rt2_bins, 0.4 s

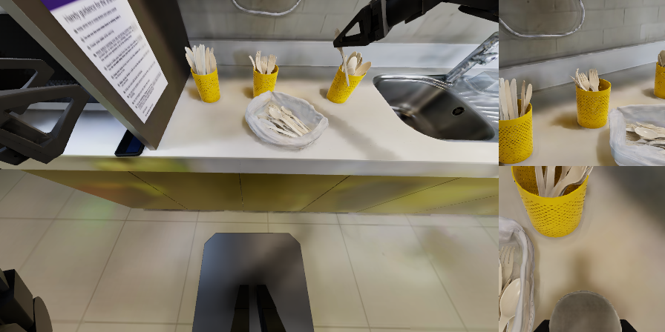R 679 -210 222, 50 56 -66, 78 -62 5, 30. L 395 266 266, 82 -57 4, -57 -82 0, 99. Base. Camera 218 26 363, 51 -1 -86, 0 -100 1

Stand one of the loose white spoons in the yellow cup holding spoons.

0 139 95 139 152 111 125 195 128 128 128 128 128 128 3 128 128 128
